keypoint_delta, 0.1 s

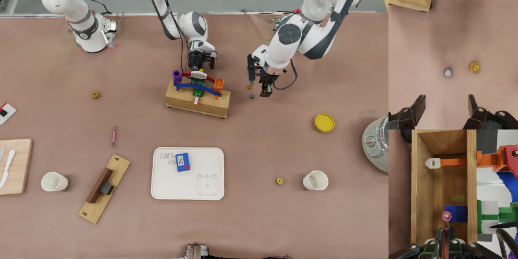R -23 975 535, -9 11 -99, 1 -99 -11, 8. L 284 965 531, -1 100 0, -1 0 100, 60. Camera 1050, -2 94 33, 100 2 0

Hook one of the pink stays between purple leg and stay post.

R502499496495492499494508501 L500500500500500495500500504
